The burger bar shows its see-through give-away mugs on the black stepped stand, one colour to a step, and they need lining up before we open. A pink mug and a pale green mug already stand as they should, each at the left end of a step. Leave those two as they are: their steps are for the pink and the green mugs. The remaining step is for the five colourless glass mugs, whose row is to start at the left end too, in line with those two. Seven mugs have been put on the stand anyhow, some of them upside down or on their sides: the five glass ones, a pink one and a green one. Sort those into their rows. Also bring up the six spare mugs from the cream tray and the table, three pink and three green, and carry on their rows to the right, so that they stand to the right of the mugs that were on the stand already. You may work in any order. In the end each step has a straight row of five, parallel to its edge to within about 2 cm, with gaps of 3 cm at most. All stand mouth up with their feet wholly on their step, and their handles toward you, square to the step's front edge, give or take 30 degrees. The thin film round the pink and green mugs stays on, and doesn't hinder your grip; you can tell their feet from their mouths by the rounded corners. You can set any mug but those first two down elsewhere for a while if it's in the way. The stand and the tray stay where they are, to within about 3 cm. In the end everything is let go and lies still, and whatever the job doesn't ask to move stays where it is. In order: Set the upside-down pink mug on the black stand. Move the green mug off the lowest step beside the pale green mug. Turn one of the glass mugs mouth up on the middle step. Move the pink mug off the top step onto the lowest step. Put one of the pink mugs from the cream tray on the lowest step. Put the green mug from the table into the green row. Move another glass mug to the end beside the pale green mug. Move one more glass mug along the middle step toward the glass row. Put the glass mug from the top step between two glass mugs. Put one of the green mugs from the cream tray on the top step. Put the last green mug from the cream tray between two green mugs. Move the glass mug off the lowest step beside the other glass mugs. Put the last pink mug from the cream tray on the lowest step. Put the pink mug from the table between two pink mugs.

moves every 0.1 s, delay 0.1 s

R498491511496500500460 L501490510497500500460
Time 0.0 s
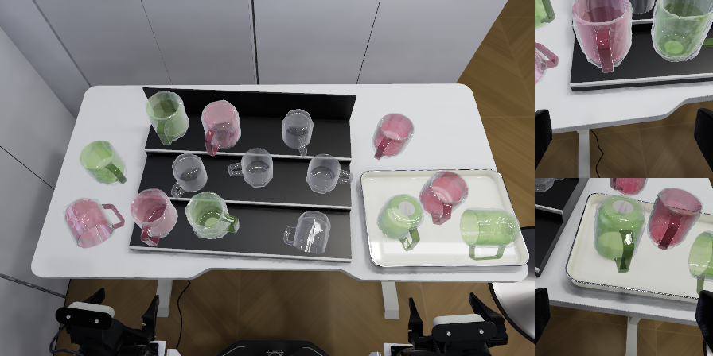C563 R572678278507553585598481503100 L430682279507560580599506487100

R496482521493500499460 L503480521495500500460
R493477532492500500460 L504474529495500500465
R492475538493500500472 L505472533496500500484
R491479540493500502485 L505477534496500500495
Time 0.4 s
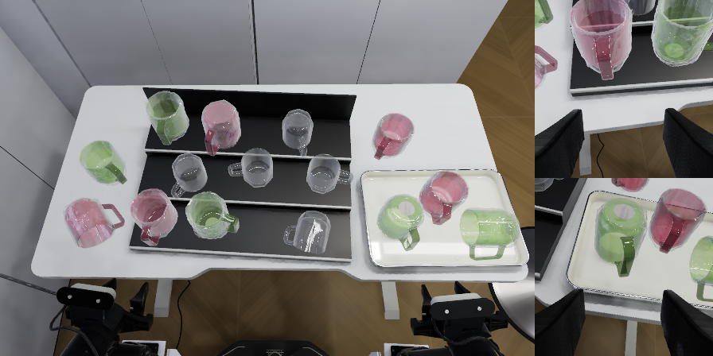C563 R571673284508560580598481505047 L431678285506566575599506487053

R490481541494501503500 L505479534496500500500
R488485541495502504500 L505484535496500500500
R486487541496503506500 L505486535497501500500
R484487540498504508500 L505489535497501500500
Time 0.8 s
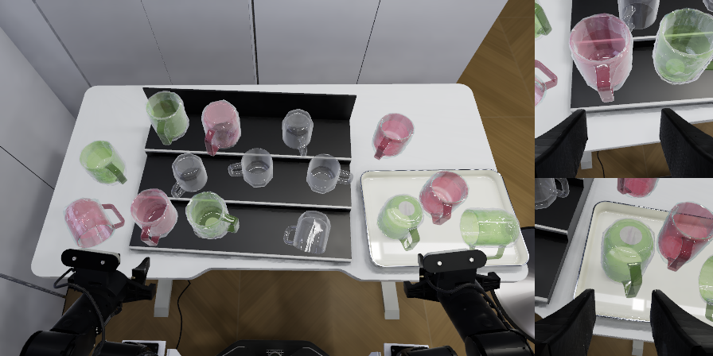C563 R567667298505568573599487506038 L433672297505572569599506487050

R482487539499505509500 L505491535497501500500
R476486536501506512500 L506493536497501500500
R472486533502508515500 L507494536498502500500
R470485530504509518500 L509495536498502500500
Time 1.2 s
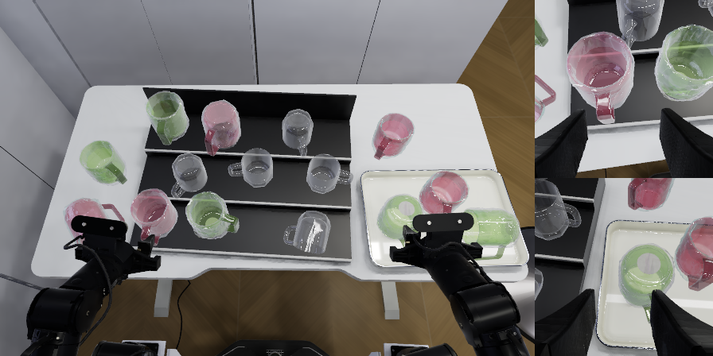C563 R560663310501569572600499500038 L434671307505576565599506485050

R469485528505510519500 L510495536499503499500
R467486527505509520500 L511495536499504499500
R466488527504508519500 L511495536499504500500
R465490528503507519500 L512496535499505499500
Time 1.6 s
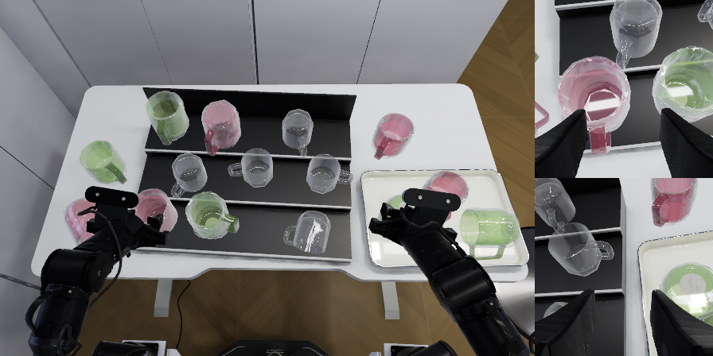C563 R550659318493565575597522489038 L437671318507578562598506482050

R465491528503506518500 L513496535500505499500
R464491528502506518500 L514497535500506499500
R464491527502505519500 L514498535499506499500
R464491527501505519500 L515497534500506499500
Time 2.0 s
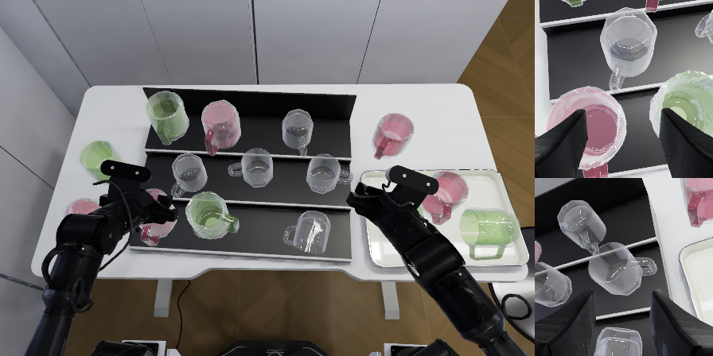C563 R539658328486563576589541482038 L440672329510581558597505477050

R464488526501505520500 L515497534500506499500
R463488526500505520500 L516498534500506499500
R463488526499505520500 L516499534499506499500
R463488525498504521500 L516499533500506499500
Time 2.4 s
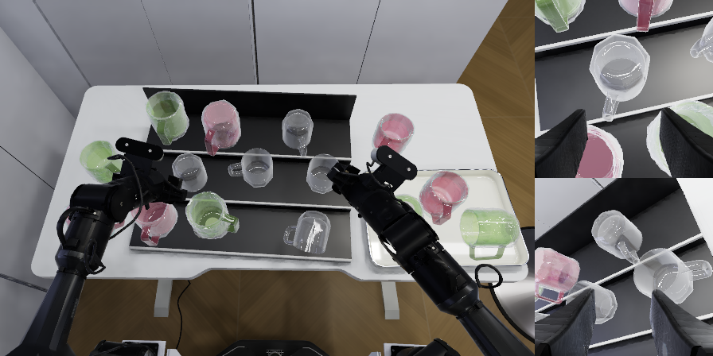C563 R529655335479559578579558478038 L444673338513582556596505471050

R463488525498504522500 L516500533500506498500
R463488524497504523500 L516500531500505498500
R463488524497505523500 L516499531500505499500
R463487524496505523500 L515498528500504499500
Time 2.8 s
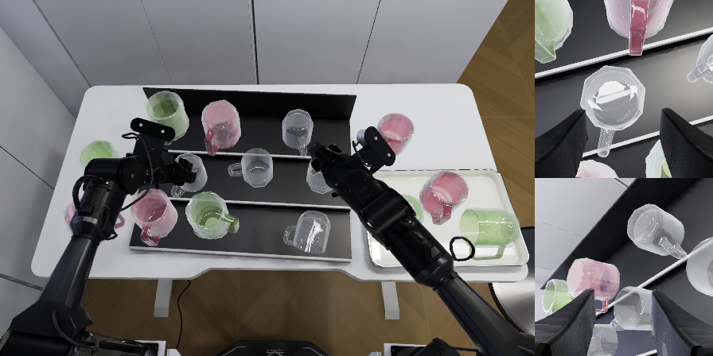C563 R517651345468554578558576471038 L449674349516583554594504466050

R463487524496504524500 L514499524499503499500
R465488523496504524500 L513500519499503499500
R466489522495504523500 L512501516499503499500
R469490519495503521500 L511501514
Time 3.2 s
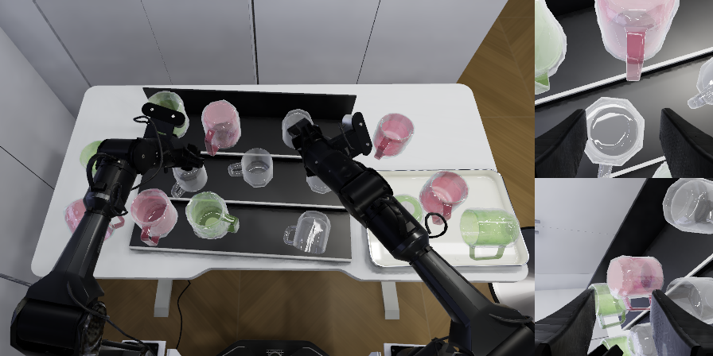C563 R507649352461549578538585465038 L451675356517583553593504463050

R473491517496502519500 L511501512
R477492514497502515500 L510500510499502498500
R480493512497502513500 L509500509
R484494510498501511500 L508500508
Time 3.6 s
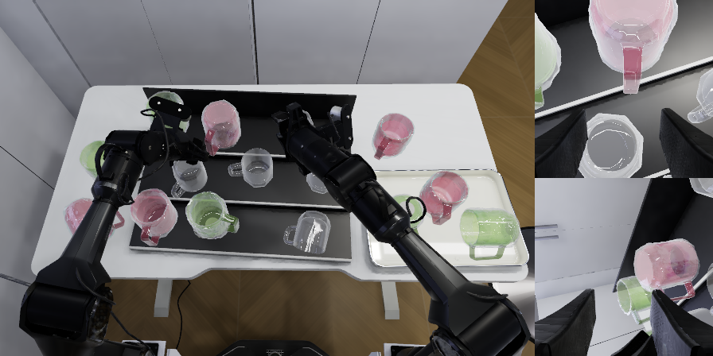C563 R500647358455545577519589459038 L454676360518583552592503462050

R486495509498500509500 L508501507
R488496508499500507500 L508501506
R490497507499500506500 L507501505
R491497507500500505500 L507500506
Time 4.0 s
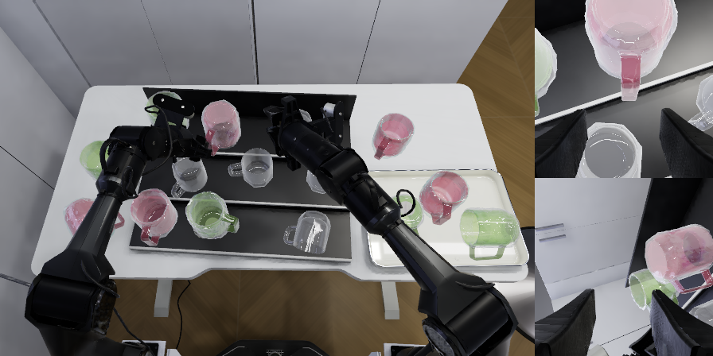C563 R496646360451543576510589456038 L455677362519584551592503461050

R491498507500500504500 L506500506500502499500
R491498507500500504500 L506501506
R492499508500500503500 L506501505
R494498506 L506500504
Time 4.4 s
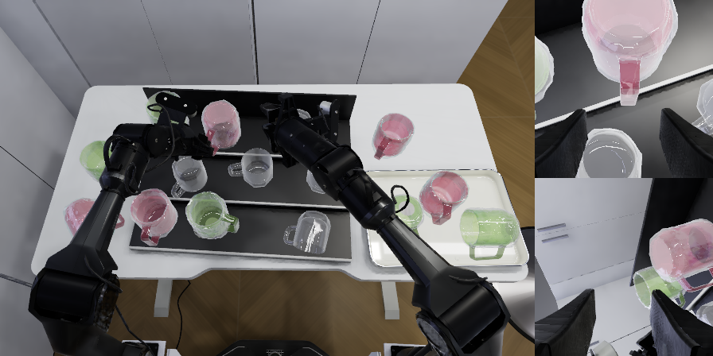C563 R494646362450542576507589455038 L456678364519584551592503461050

R496498504 L505498503
R497498502 L505497502
R498498501 L505497502
R498497501 L505497502
R498497501 L505497502
R498498501 L504497502
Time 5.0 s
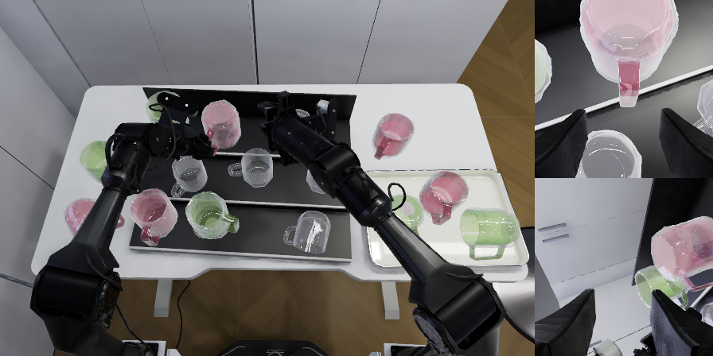C563 R493646363449541576506589455038 L456678364520584551592502460050

R499499501 L502498501
hold
hold
hold
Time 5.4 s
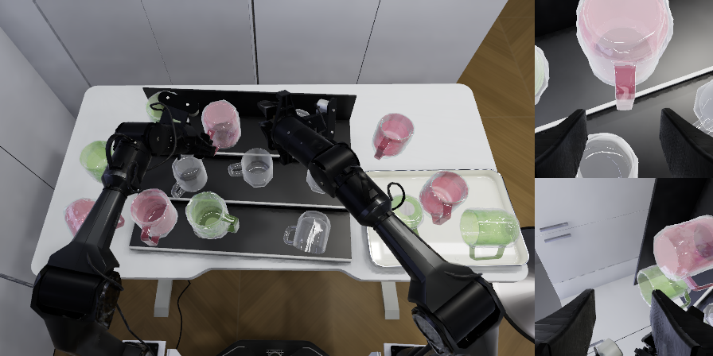C563 R493646363449541576505589455038 L457678364521584551592502460050

hold
L503509506
L506517512
L507525516
L507528516
L506525514
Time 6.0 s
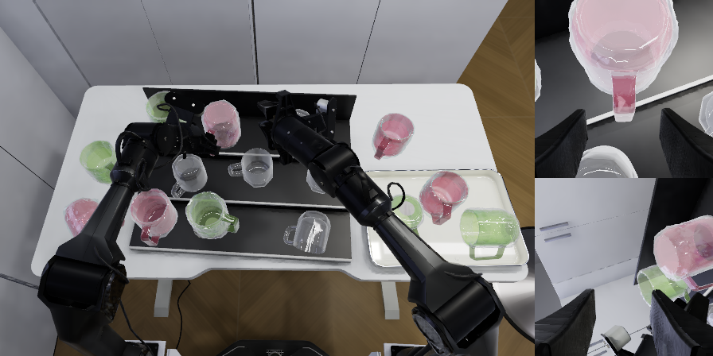C563 R493646363449541576506589456038 L459684369521583551592502460050

L505522511
L504516507500499500487
L502511504500499500487
L501508501499499500460
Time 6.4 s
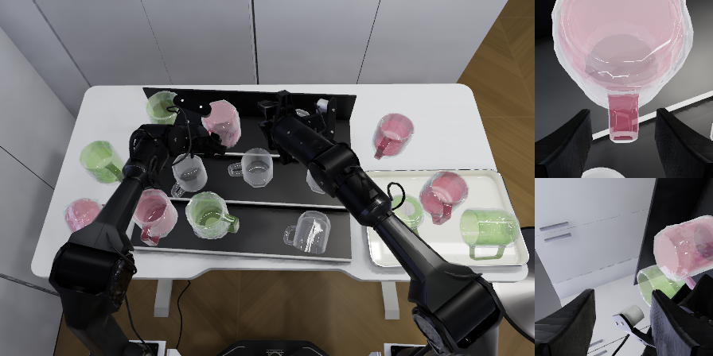C563 R493646363449541576506589456038 L461689372521583552591502460041

L499506499499500501462
L499505498499500501478
L498505498499499501483
L498499498499499500483
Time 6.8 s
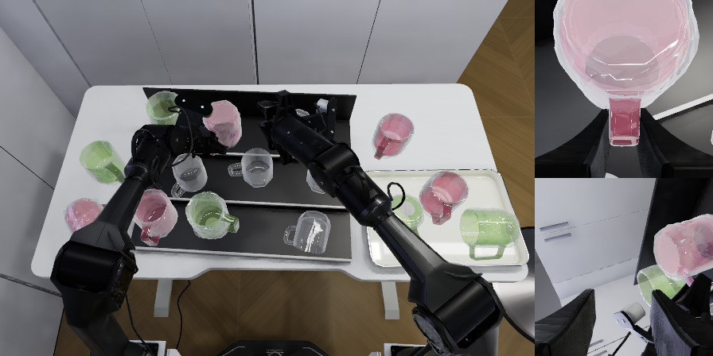C563 R493646363449541576506589456038 L461690373521583552591502460018

L498493498499500500483
L498481498
L499470497
L499465498
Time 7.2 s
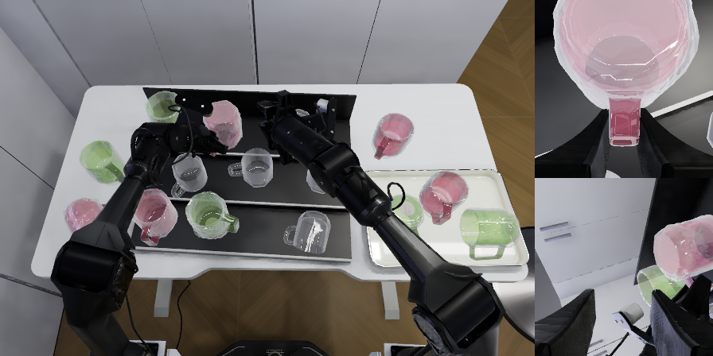C563 R493646363449541576506589456038 L462688372521584550591502459018

L497467499
L496477498
L496485499
L495491499
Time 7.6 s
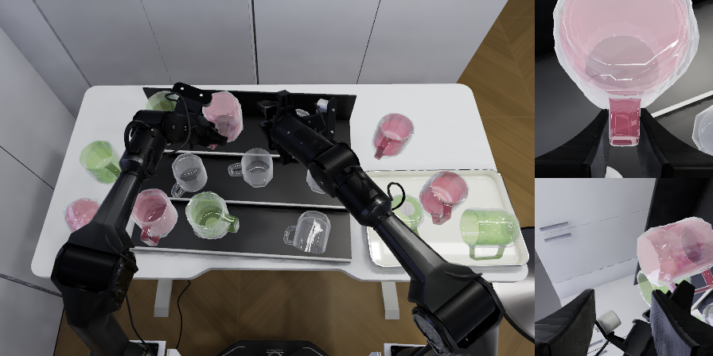C563 R493646363449541576506589456038 L463681372522584550591501458018

L495491499
L495491500
L496492500
L496492500
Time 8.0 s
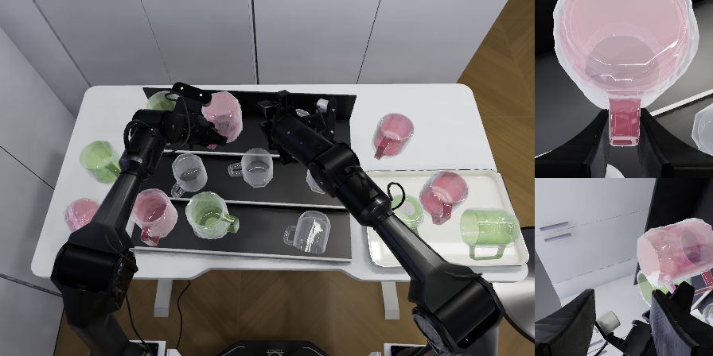C563 R493646363449541576506589456038 L462680372521584550591501459018

L497493500
L498494500
L500497500
hold
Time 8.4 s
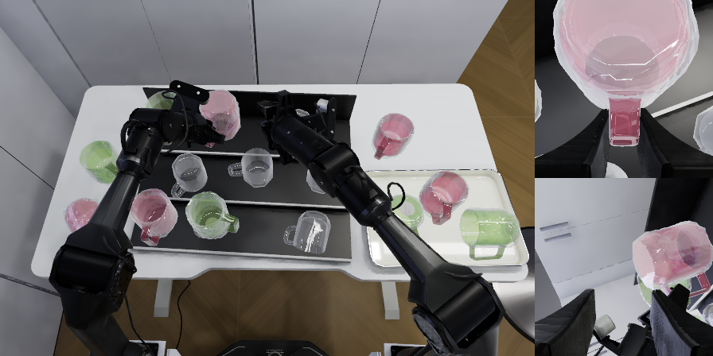C563 R493646363449541576506589456038 L461678372521583551591502459017

hold
hold
L502497500499499498490
L503493500498497496490
L507489500497495490490
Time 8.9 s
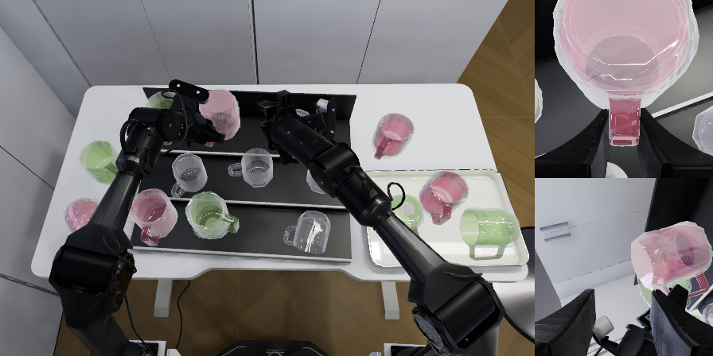C563 R493646363449541576506589456038 L461677372521583551592501460017

L510487500495493484490
L513488500493491480490
L515489500492491478490
L515491499491492477490
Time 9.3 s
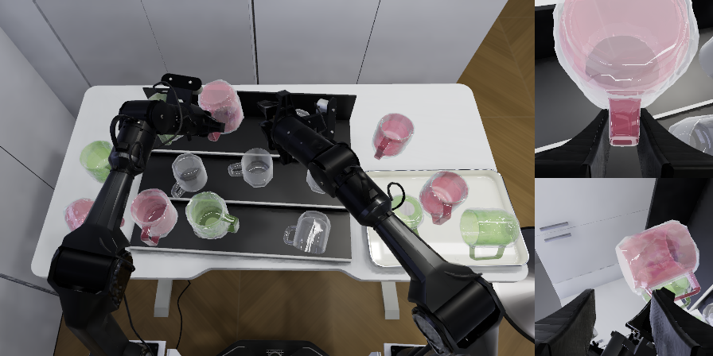C563 R493646363449541576506589456038 L465670372531581550594482470017

L515492499491492477490
L515492500491492477490
L515492500491492477490
L513493500491492477490
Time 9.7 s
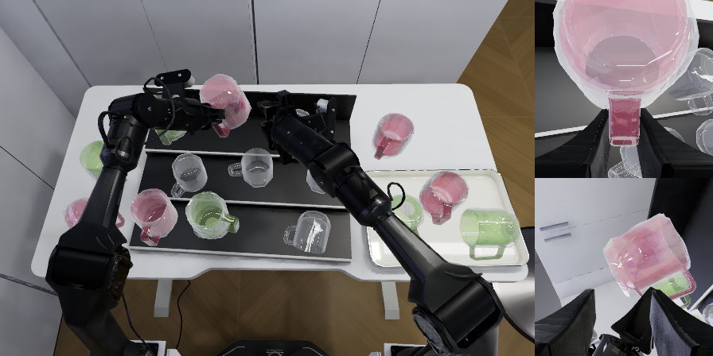C563 R493646363449541576506589456038 L469664372546576547589458482017

L512493500491492477490
L511495500491492478490
L511497500490492478490
L510497500491492478490
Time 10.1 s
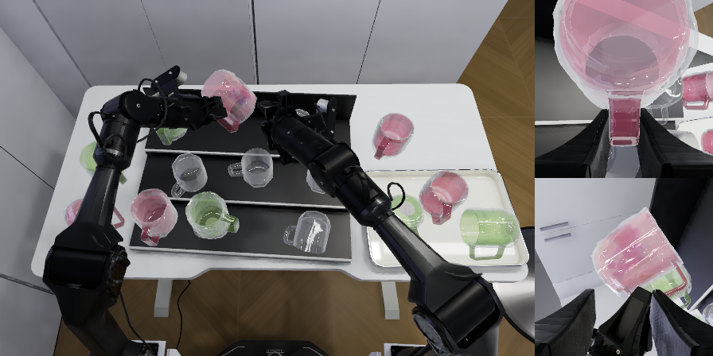C563 R493646363449541576506589456038 L472661372557569546579439494017

L508496501491492477490
L507495501492491477490
L506494501492491477490
L505494501493490477490
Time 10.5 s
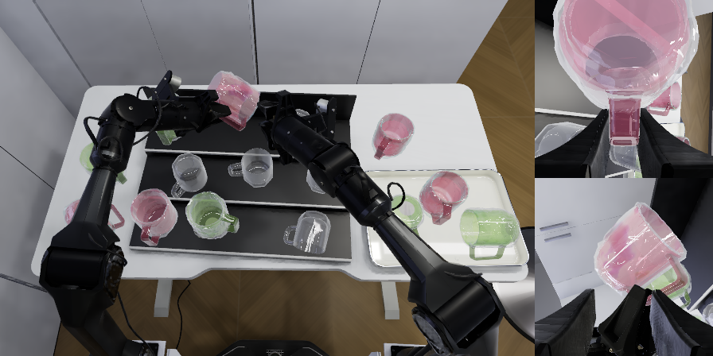C563 R493646363449541576506589456038 L475658372568558545560421511017

L505494501492490478490
L505493502492490478490
L505493502492490478490
L505492502492490477490
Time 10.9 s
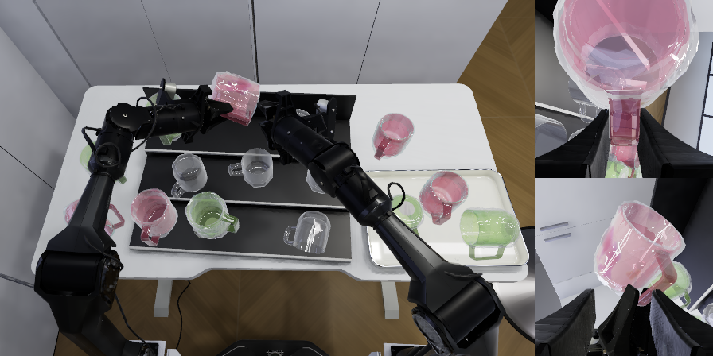C563 R493646363449541576506589456038 L476656372574547548542412523017

L504491502492490477490
L504489502492490478490
L503489502492491478490
L503491502493492481490
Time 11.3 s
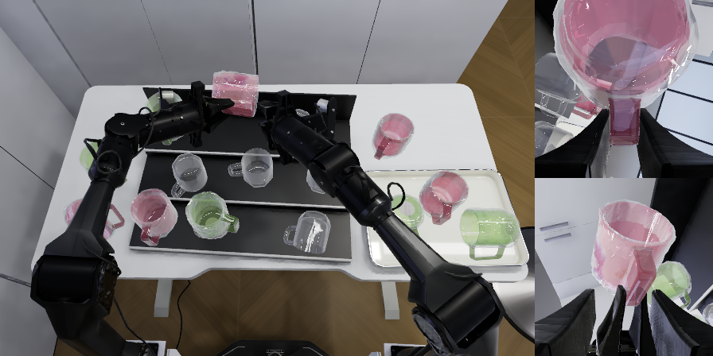C563 R493646363449541576506589456038 L477651373578533554514408536017

L504493501494494484490
L503497501496496490490
L503499500497498495490
L503501499
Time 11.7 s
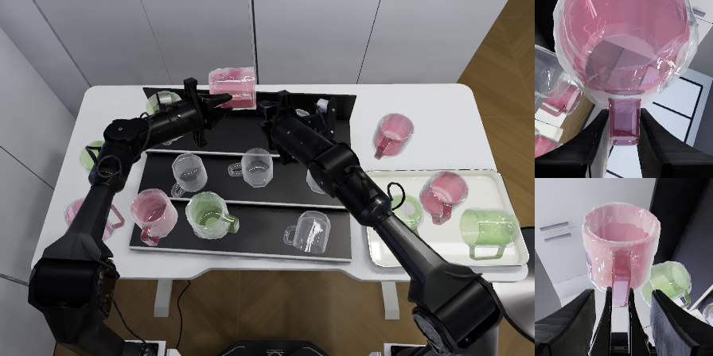C563 R493646363449541576506589456038 L476649374578526557500409541017

L504502498
L504502498
L504502498
L503502499
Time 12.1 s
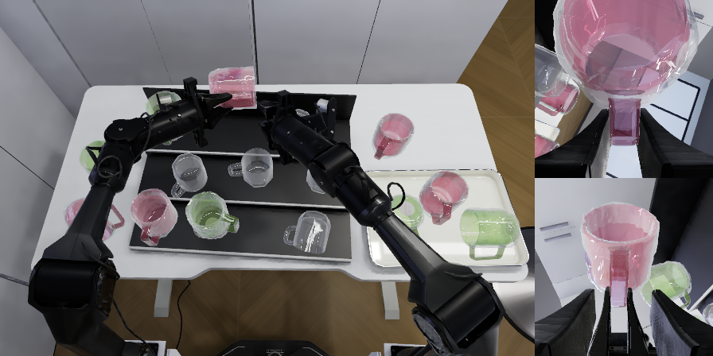C563 R493646363449541576506589456038 L476649374578526558499409542017

L501502499
hold
hold
hold
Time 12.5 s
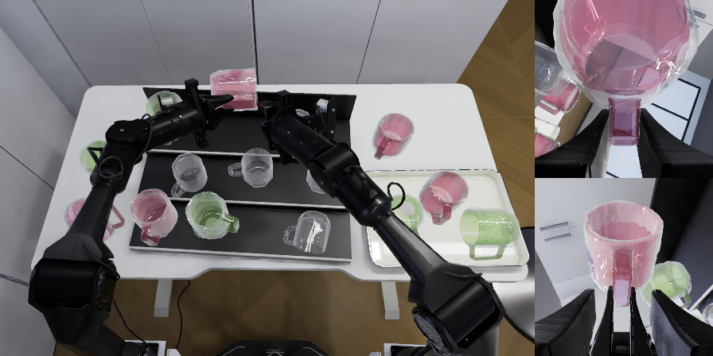C563 R493646363449541576506589456038 L477650374578526557499409542017

hold
R494503508
R489506516
R488509518
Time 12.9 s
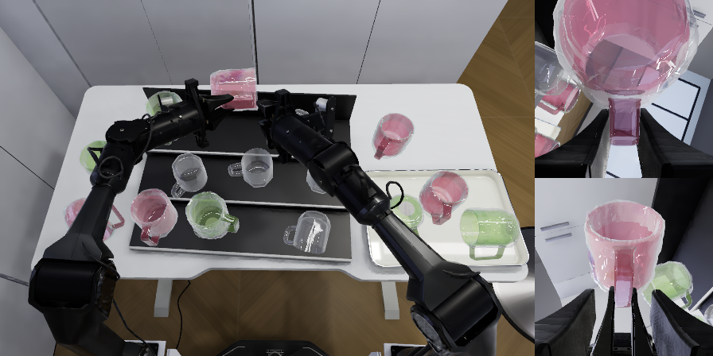C563 R491646366449540576505590456038 L477650374578526557499409542017

R489510517
R491508514
R492505512
R494503510
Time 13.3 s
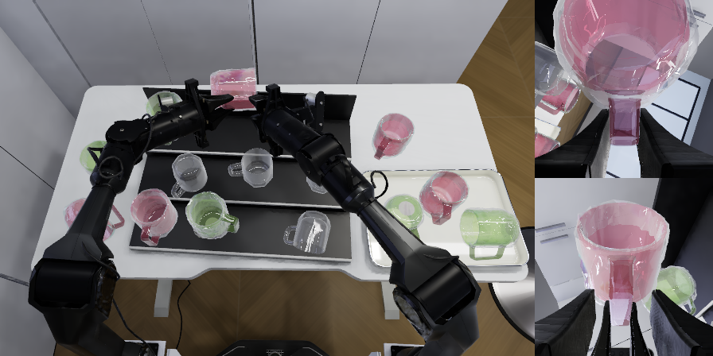C563 R487650371449541576506589456038 L477650374578526557499409542017

R495503509
R496503507
R497504506
R498504505
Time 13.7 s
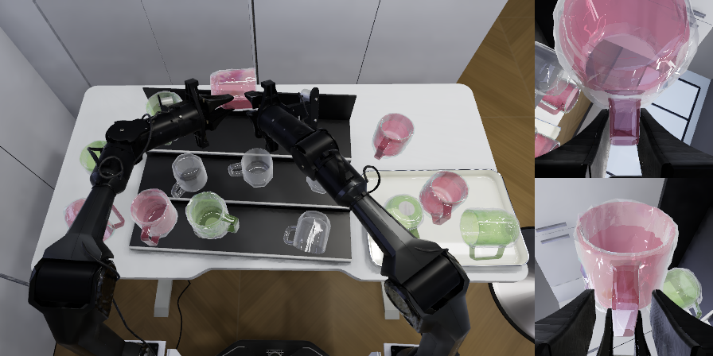C563 R486650373449540576505590456038 L477650374578526557499409542017

R498504505
R498504505
R498504505
R499504503499500500463
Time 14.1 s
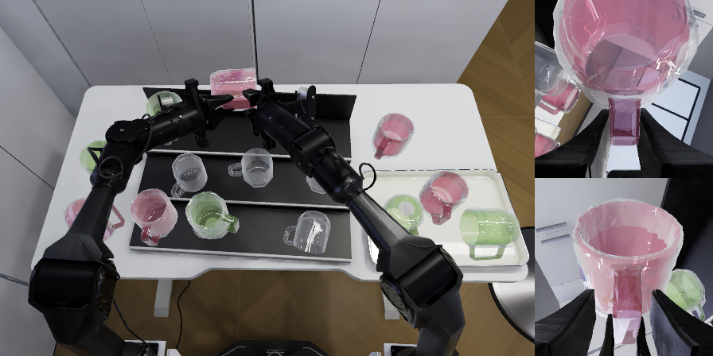C563 R484651375449540576505590457038 L477650374578526557499409542017

R500504502499500499463
R501504501499500499479
R502501501499500500483
R502502501499500500483
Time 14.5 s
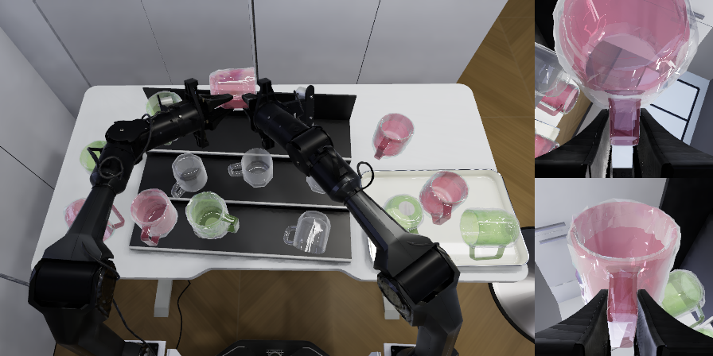C563 R484651376448540576505590456018 L477649374578526558499409542017

R502502501499501499483
R502502500
R502501500
R502502500
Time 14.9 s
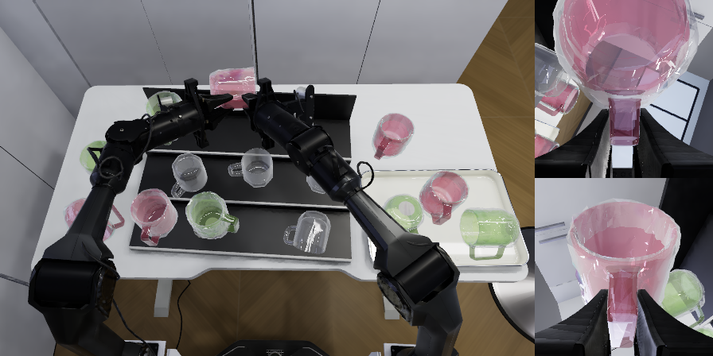C563 R484651376448540576505590456018 L477649374578526558499409542017

R502501500
hold
hold
hold
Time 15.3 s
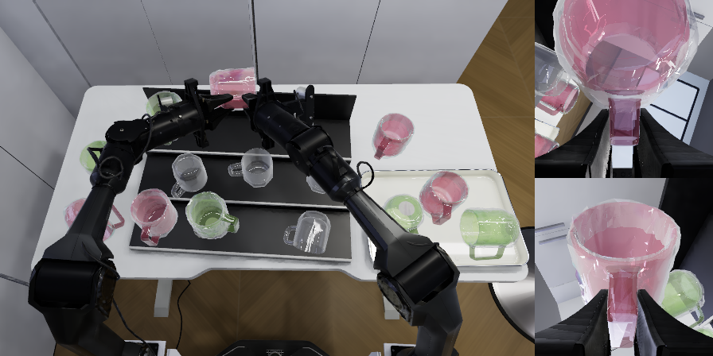C563 R484651376449540576505590456018 L477649374578526558498409542017

hold
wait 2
L500500500501501500522
L500500500501501500522
L501500500500500500517
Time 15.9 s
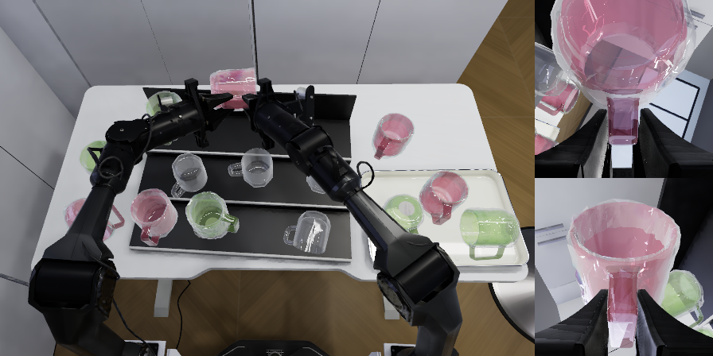C563 R484652376449542575505589454018 L477649374578525557499409541029

R498497501
R497494500503499501490
R497494500503499501490
R498494500503499501490
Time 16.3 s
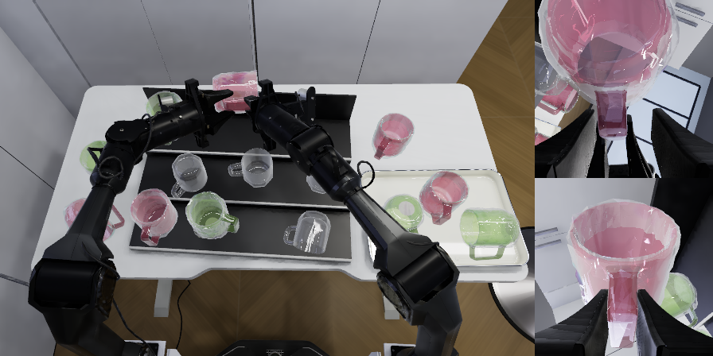C563 R485653376450543575506588453018 L477649374578525557499409541039

R498496500
R498497499 L498500501
R499498499 L495499498
R499498499 L492498494
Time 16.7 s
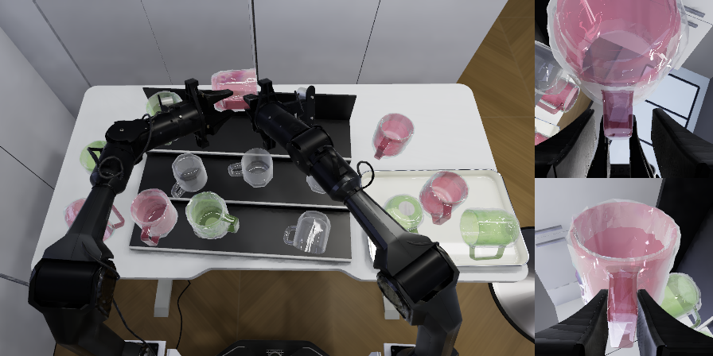C563 R485653376449541576506589455018 L477649374578525557499409542039

L484497487501500501500
L475497481
R500500496500499498490 L470501479503501508500
R501501493501498495490 L468505478506502514500
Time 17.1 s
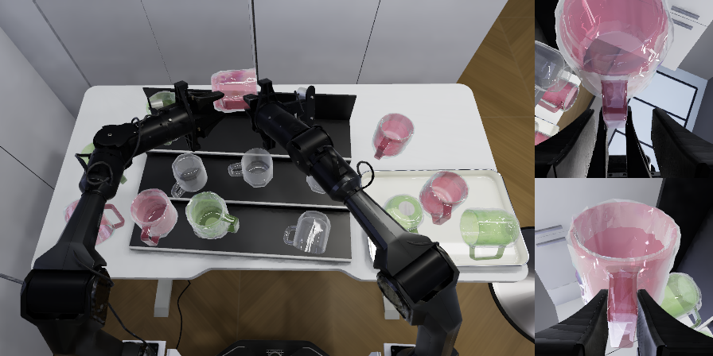C563 R485653376449541576506589455018 L471647370577525559499409541039

R499506491502496488490 L467511479508502519500
R498511491504495482490 L466516480508502522500
R496514492505494477490 L466520481508502523500
R496515495505494475490 L466521481508502523500
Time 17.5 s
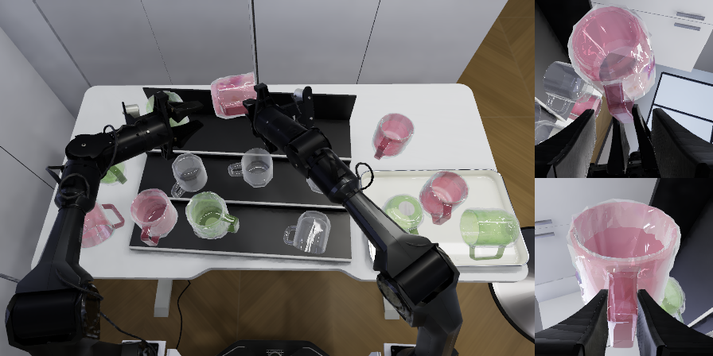C563 R484655374451546575519589458018 L461649364572533561516407532039

R496515498505494475490 L469521482507502523500
R497517499505495474490 L472519483506502524500
R497518500505495474490 L476514485506502524500
R498517500505496474490 L478511487505502523500
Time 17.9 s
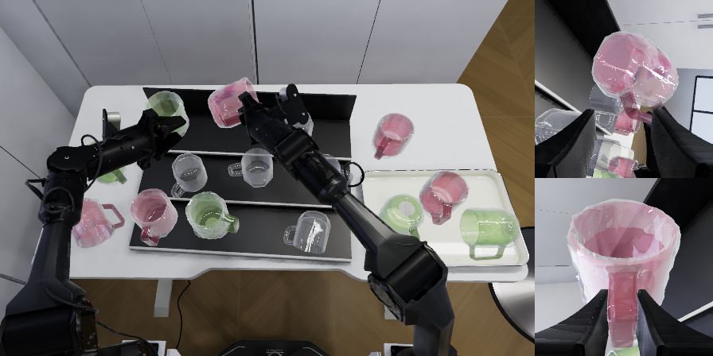C563 R481660373460554574547581466018 L450654358562546564542412522039

R499515500506496474490 L479504489505502522500
R500514500506497474490 L478499490504501521500
R501514501506497474490 L478492491504500519500
R501515501506498474490 L479486491504500518500
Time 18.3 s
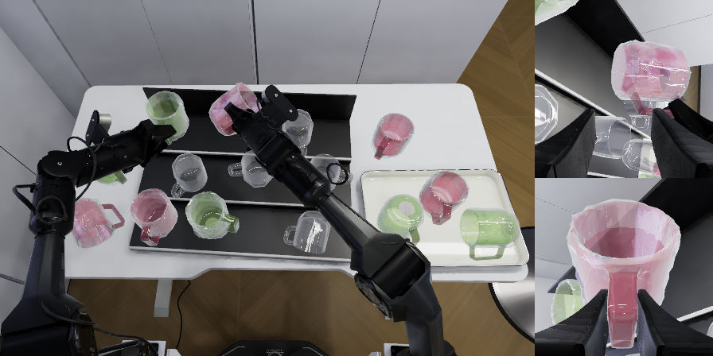C563 R480663372469558575567570474018 L445655355554554565559421516039

R502517502507498474490 L486490494502500511500
R502518503507499474490 L492496496500500506500
R501520503508499474490 L496501498
R501521504508500474490 L497502499
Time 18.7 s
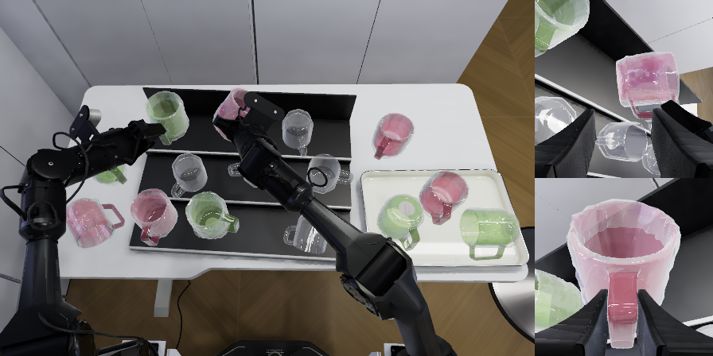C563 R478670372483559579586548483018 L442652354547557567568428514039

R502520504509500475490 L498501499
R503518505510500475490 L498501499
R504514506511501475490 L498500499
R505513506511501475490
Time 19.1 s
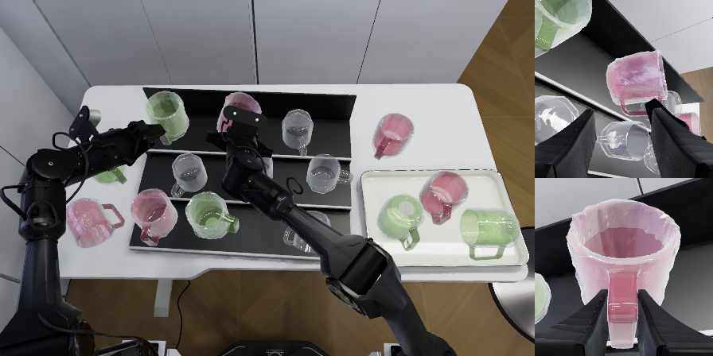C563 R476676373494554584596526490018 L441652354547558567569429514039

R506512506510502476490
R507509505510502478490
R507507504508503484490
R507506503506503489490
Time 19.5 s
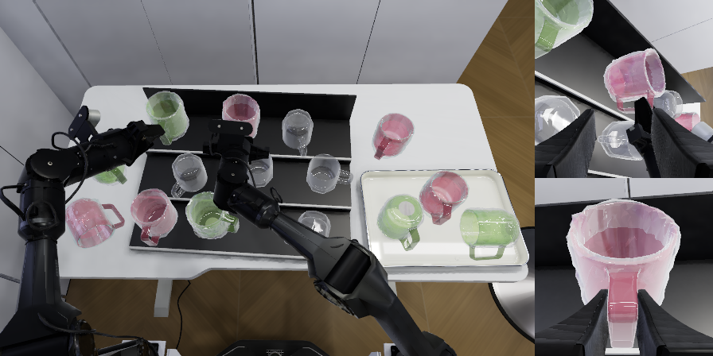C563 R475680374503546589600505494018 L441652354547558567569429514039

R508507502504503493490
R508509501502503495490
R508510501501504496490
R506509501501503497490
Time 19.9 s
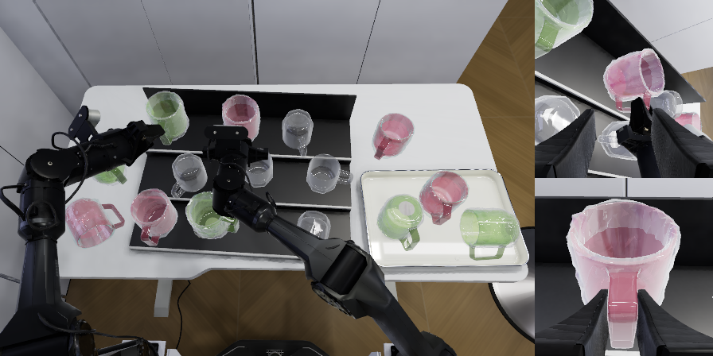C563 R476683374505544590600500494018 L441652354547558567569429514039

R506507501501503498490
R506505501501503498490
R505504501501503498490
R505504501501503498490
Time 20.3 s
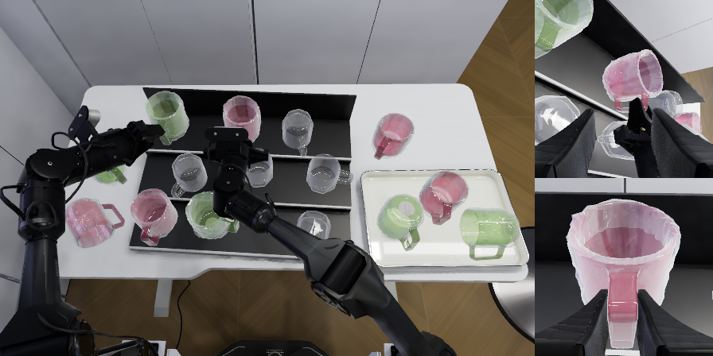C563 R476683374506543590600499494018 L441652354547558567569429514039

R505504501501503498490
R505504501501503498490
R505503500
R504503500
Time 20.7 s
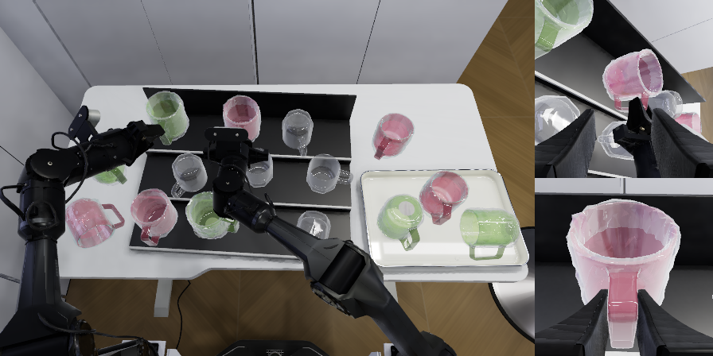C563 R476684375506542590600499494018 L441652354547558567569429514039

R504502500
R503502500
R502502500
R501502500
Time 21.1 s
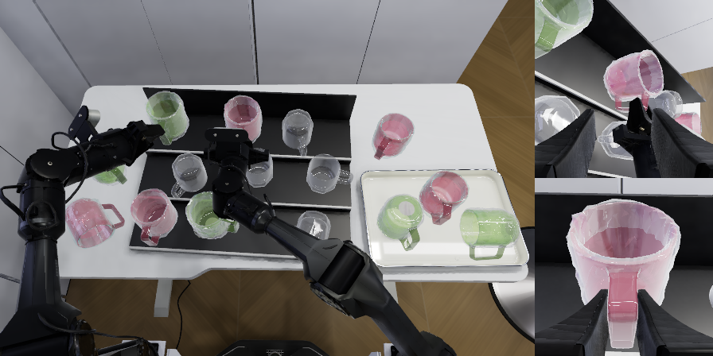C563 R477684374508542591600498492018 L441652354547558567569429514039

hold
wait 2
R501501500500500500522
R500501500500500500522
R500501500499500500517
